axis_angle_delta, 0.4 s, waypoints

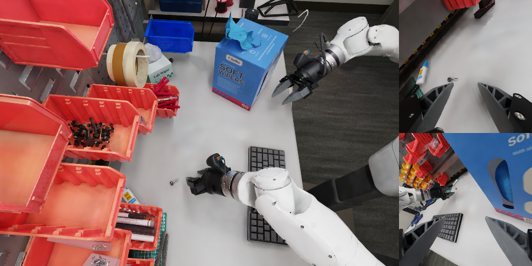R 395 -180 127, 71 55 -44, 21 -77 -61, 78. L 662 98 44, 65 -28 -71, -69 -61 -40, 47. Camera 623 288 731, 5 -45 -89, -99 -11 0

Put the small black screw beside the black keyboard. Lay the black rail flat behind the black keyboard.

right position: -4.8 -16.8 0.3; rotation: -0.58 -0.47 -0.67 17.8; gripper: 7.9
left position: 2.6 0.9 -0.9; rotation: -0.57 -0.27 0.78 25.4; gripper: 4.8
